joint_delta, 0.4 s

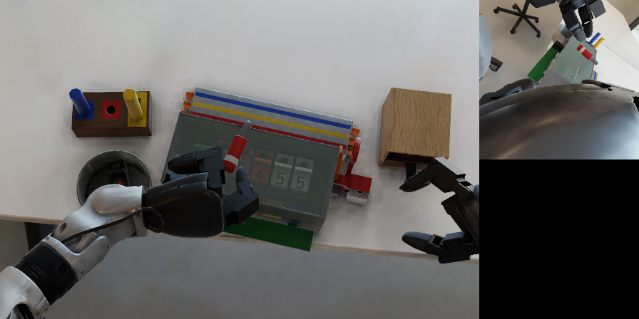R joints 1 -67 22 7 19 -37 -7, 262 -169 156, 5 92 -38, 85 16 51, 51, tips -31 50 136, -32 106 128, -56 38 53. L joints -36 55 -55 -1 103 1 49, 313 53 136, 75 -32 -58, -39 -92 1, 35, tips 30 60 129, 31 103 126, 58 42 50. Camera 44 21 1020, 30 2 -95, 5 -100 0

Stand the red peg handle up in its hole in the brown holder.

R500500500500500500500507t500501500i500499500 L504462493544521518501506t500500500i500500500m500500500
